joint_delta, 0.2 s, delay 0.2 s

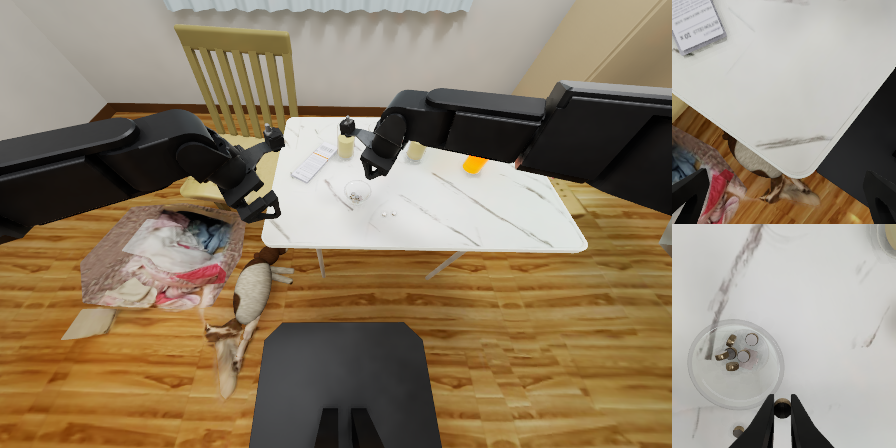R joints -70 27 88 -86 -73 1 69, 589 -60 72, 10 19 -98, 87 -49 -1, 10. L joints 63 -55 -80 118 71 7 -67, 484 171 121, 19 -28 -94, -82 -57 0, 99. Torso joints 120. Base. Camera 218 24 468, 50 0 -87, 0 -100 0

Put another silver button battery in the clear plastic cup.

R525474511485525487483494 L500500500500500500500501 B500500500
